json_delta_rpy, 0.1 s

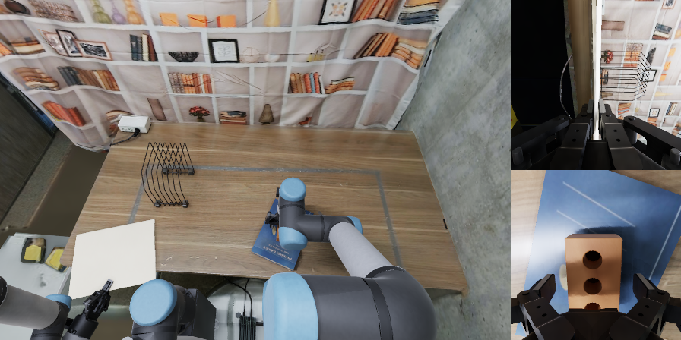R 281 -128 49, -1 0 -100, -11 -99 0, 85. L 77 494 6, 95 -32 0, 0 0 100, 4. Camera -112 -31 1023, 56 1 -83, 1 -100 -1

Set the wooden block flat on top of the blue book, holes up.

{"right": {"position": {"x": -0.1, "y": 0.0, "z": 20.7}}, "left": {"grip": 0.00}}
